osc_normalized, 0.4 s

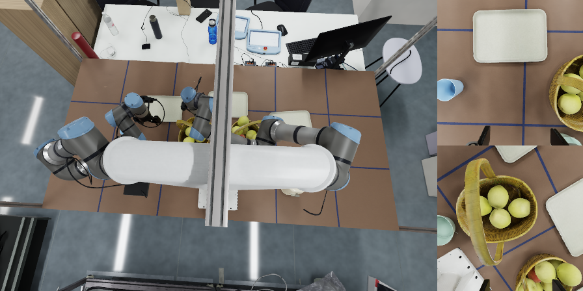R 362 95 308, -6 -23 -97, 86 -50 7, 87. L 340 434 289, 0 1 -100, -1 -100 -1, 87. Camera -171 -12 1587, 29 2 -96, 5 -100 0

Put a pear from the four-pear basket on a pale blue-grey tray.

[-0.029, 0.039, 0.010, -0.002, 0.012, 0.032, -1.00, 0.000, 0.000, 0.000, 0.000, 0.000, 0.000, -1.00]
